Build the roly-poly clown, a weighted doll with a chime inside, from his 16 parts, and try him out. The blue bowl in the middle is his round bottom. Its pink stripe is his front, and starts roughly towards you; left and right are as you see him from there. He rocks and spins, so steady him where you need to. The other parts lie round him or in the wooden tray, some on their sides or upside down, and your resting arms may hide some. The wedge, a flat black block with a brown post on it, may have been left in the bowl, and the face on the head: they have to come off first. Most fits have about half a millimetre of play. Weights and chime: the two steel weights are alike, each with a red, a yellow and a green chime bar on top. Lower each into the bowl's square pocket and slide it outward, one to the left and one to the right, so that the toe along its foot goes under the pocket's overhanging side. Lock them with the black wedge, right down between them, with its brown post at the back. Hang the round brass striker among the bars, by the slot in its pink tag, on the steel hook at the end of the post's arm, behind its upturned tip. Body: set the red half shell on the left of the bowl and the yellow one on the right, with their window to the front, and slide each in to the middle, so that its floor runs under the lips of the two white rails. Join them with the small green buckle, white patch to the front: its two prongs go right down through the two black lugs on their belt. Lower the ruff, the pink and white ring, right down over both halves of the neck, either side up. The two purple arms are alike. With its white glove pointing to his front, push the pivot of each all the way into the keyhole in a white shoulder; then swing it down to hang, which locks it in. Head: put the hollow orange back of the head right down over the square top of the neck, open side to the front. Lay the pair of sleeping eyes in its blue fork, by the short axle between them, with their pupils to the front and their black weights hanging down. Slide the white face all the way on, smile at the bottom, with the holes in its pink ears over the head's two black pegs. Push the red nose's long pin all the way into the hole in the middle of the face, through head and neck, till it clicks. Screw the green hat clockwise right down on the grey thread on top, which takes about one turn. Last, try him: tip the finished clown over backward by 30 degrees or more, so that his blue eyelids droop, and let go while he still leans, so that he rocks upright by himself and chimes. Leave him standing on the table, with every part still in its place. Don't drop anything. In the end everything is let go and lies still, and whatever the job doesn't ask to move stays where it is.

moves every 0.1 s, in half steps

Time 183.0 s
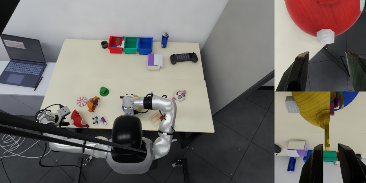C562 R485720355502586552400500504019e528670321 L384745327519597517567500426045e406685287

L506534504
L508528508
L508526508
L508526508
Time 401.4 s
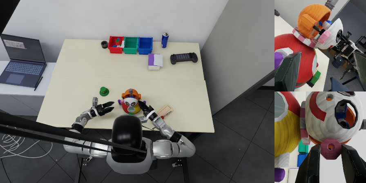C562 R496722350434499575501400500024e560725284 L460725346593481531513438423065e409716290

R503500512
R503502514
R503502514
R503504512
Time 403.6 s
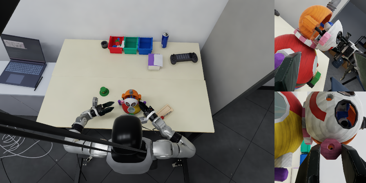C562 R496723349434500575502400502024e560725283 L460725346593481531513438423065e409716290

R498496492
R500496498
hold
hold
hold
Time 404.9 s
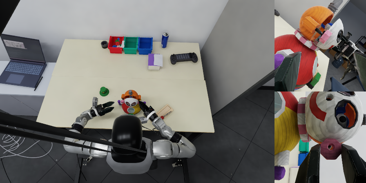C562 R496722349435499576503400501024e560725283 L460725346593481531513438423065e409716290

hold
hold
hold
R498500500
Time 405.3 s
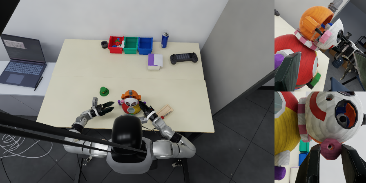C562 R496722349435499576503400501024e560725283 L460725346593481531513438423065e409716290

R498500498
R498500498500502500490
hold
R496500496500504500490
R496502496
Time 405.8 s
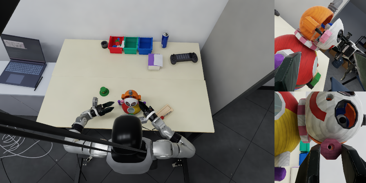C562 R496722349436499576503400502024e560725283 L460725346593481531513438423065e409716290

R498500496
hold
hold
hold
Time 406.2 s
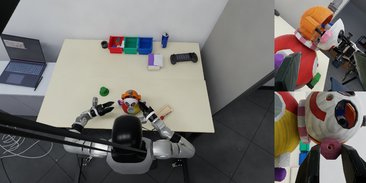C562 R496722349436499577503400501024e559726282 L460725346593481531513438423065e409716290

hold
R500500504
R500500506502500498490
R501500510
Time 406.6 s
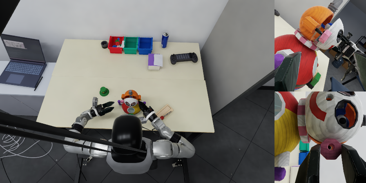C562 R496722349436499577502400501024e559725283 L460725346593481531513438423065e409716290

R501502512
R501500514
R501500514
R503500514
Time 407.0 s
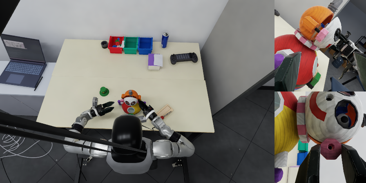C562 R495722351436499576501400500024e559725284 L460725346593481531513438423065e409716290

R503500514
R503500516
R505500518
R505502512
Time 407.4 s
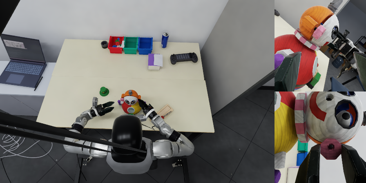C562 R495722353435499576501400499024e559726286 L460725346593481531513438423065e409716290

R504502508
R504500506
R504500506
R504500506
R504500506
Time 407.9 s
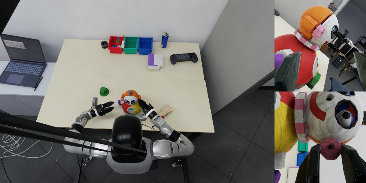C562 R496722353435499576502400500024e559726286 L460725346593481531513438423065e409716290

R502500504
R502500504
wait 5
R500500500500502500490
hold
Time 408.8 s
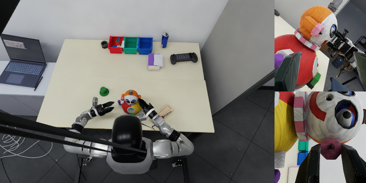C562 R496722353436499577502400501024e559726286 L460725346593481531513438423065e409716290

R500500500500504500490
hold
R500500498500504500490
hold
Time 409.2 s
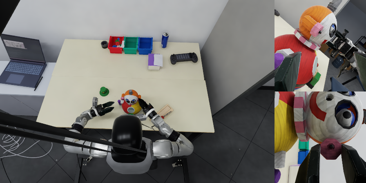C562 R496722353437499578502400501024e558726286 L460725346593481531513438423065e409716290

R500500498500504500490
hold
hold
hold
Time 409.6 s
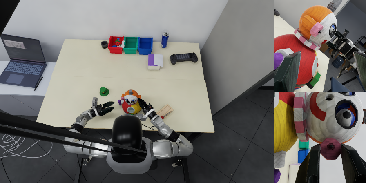C562 R496722353438499579502400501024e558727286 L460725346593481531513438423065e409716290

hold
R500500500500500500514
R500500500500500500514
R498500500500498500511
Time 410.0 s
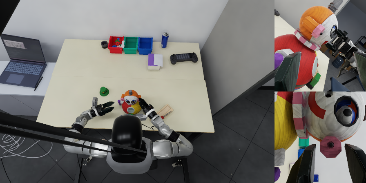C562 R496722354439499580502400501036e558727285 L460725346593481531513438423065e409716290

R496500498
R507500486
R517500475
R520494471
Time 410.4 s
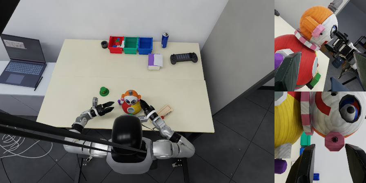C562 R499723351439501579501400502036e560725283 L460725346593481531513438423065e409716290

R511490481
R507490486
R507492486
R509496485
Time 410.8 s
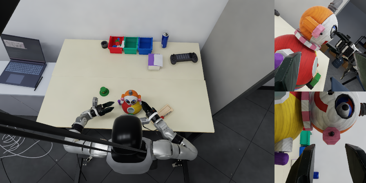C562 R501723348439500579501400501036e562723279 L460725346593481531513438423065e409716290

R509494485
R509496485
R509494485
R505494490e501498482
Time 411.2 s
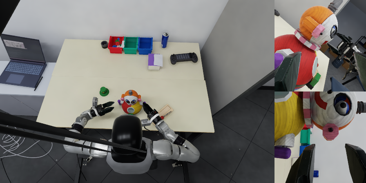C562 R503723346439500579501400501036e563721276 L460725346593481531513438423065e409716290

R502494494e497504488
R500496498
hold
hold
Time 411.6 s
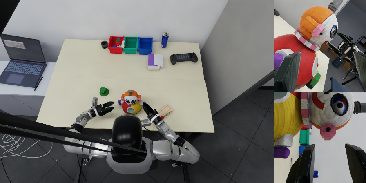C562 R503722346439499579502400500036e563721275 L460725346593481531513438423065e409716290

hold
hold
R510502507488498497500
R519502515476496493500
R525502519466492492500
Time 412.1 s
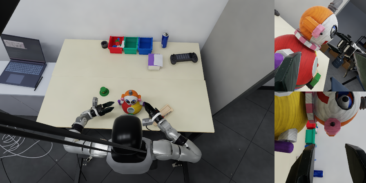C562 R505723347438509578498400510036e565717277 L460725346593481531513438423065e409716290

R523502521462492492500
R523504519459492490500
R521506517457492490500
R517508513457490488500
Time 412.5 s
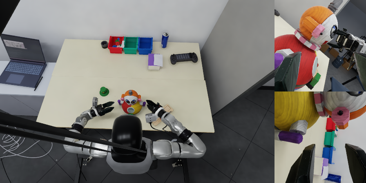C562 R508724350434532568489406533036e568709282 L460725346593481531513438423065e409716290

R515508511459490488500
R512510507459492486500
R512514503459492484500
R510518499457490482500
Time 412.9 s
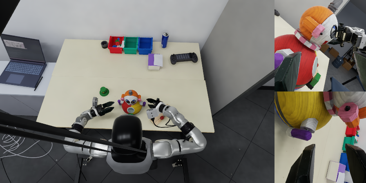C562 R509726351434553554477418552036e568705289 L460725346593481531513438423065e409716290

R512520499457490482500
R510520497459492480500
R510520493459492480500
R512518493461492478500
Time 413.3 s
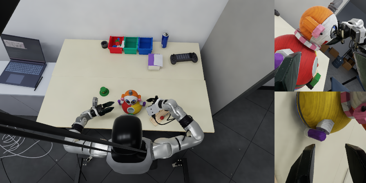C562 R510729350439571534462436567036e566704297 L460725346593481531513438423065e409716290

R512516493461492476500
R514516493463492474500
R516516491464494472500
R520516491466496472500
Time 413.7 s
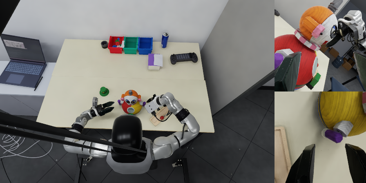C562 R511732347450586513448459575036e562702305 L460725346593481531513438423065e409716290

R522512491468496470500
R528514490472496467500
R534516490474498463500e483464525
R547526487478502461500e493462514
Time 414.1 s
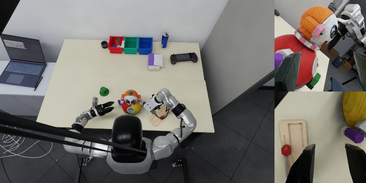C562 R515734345469595496438483577036e559700310 L460725346593481531513438423065e409716290

R559536481480504459500
R563548477484506469500
R559544487497506474500
R554540491501506482500
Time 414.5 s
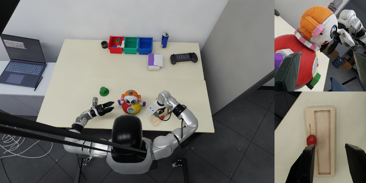C562 R525743340487598487439503579036e560697309 L460725346593481531513438423065e409716290

R540528498505504486500e511478485
R532522500505504490500e509474487
R526520499504504494500
R518522495
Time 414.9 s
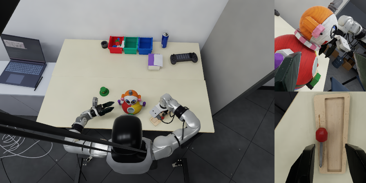C562 R531748339493599489440505580036e562695307 L460725346593481531513438423065e409716290

R518514501502504500500
R516508505
R516506507504504498500
R516506507506504496500e502484498
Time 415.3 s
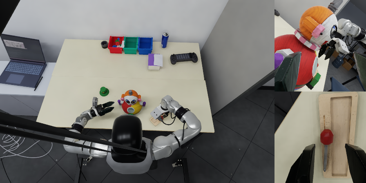C562 R533751337493599488440505580036e562695305 L460725346593481531513438423065e409716290

R516506507506504496500e502482498
R516506503504504496500
R508504502
R504498508
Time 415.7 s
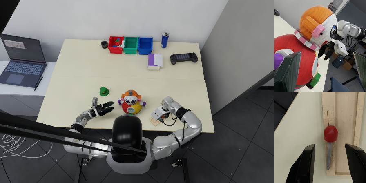C562 R535753337495599489441506580036e563694305 L460725346593481531513438423065e409716290

R504496508
R505496510
R503494510
R505494510
R502494508
R502496506
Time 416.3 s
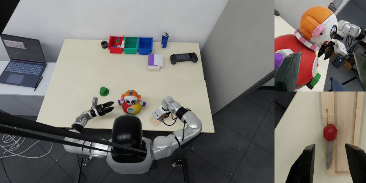C562 R535752338495599490441506581036e563694305 L460725346593481531513438423065e409716290

R500496504
hold
hold
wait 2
R500520500502502504500
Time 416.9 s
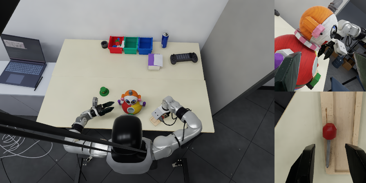C562 R535752338495599491442505581036e563694305 L460725346593481531513438423065e409716290

R500540498504504508500
R500550496504502506500
R500548496
R498544496
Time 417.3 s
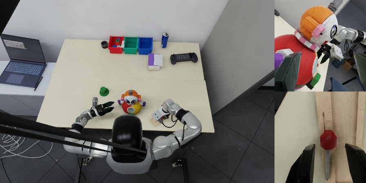C562 R534760338491599493444500583036e563697305 L460725346593481531513438423065e409716290

R500544496
R502530496
R502516496
R502506496500500500464
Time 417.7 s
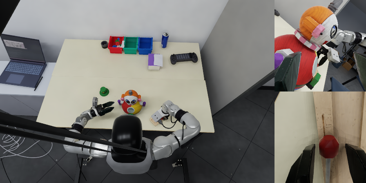C562 R534763338491599494444500583029e562699305 L460725346593481531513438423065e409716290

R502506494498500500464
R502506494498500500479
R500506494498498500480
R500506494498498500480
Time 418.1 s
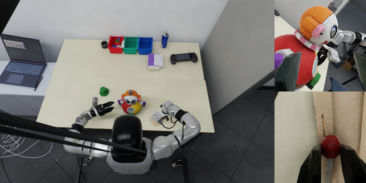C562 R535763338491599494444500583021e562698305 L460725346593481531513438423065e409716290

R500488494
R500470494
R500454496
R494446504
